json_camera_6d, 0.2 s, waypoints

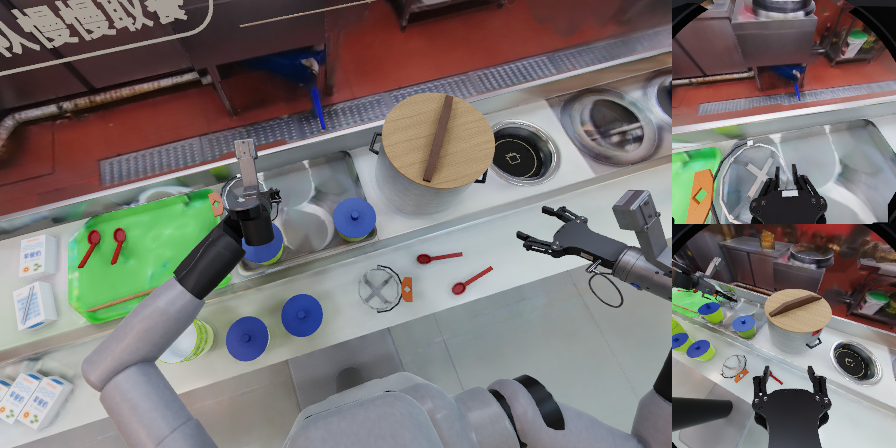R 391 0 618, -52 -40 75, 76 -62 20, 70. L -192 -87 866, -10 -31 94, 99 -15 5, 22. Camera 845, 0 -34 -94
{"right": {"position": [0.391, 0.000, 0.618], "rotation": [-0.388, -0.673, -0.630, 0.759, -0.621, 0.195], "gripper": 0.070}, "left": {"position": [-0.192, -0.087, 0.866], "rotation": [-0.124, -0.938, -0.323, 0.987, -0.149, 0.053], "gripper": 0.022}}

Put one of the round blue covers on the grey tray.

{"right": {"position": [0.391, 0.000, 0.618], "rotation": [-0.388, -0.673, -0.630, 0.759, -0.621, 0.195], "gripper": 0.070}, "left": {"position": [-0.191, -0.083, 0.856], "rotation": [-0.123, -0.938, -0.323, 0.988, -0.148, 0.053], "gripper": 0.022}}
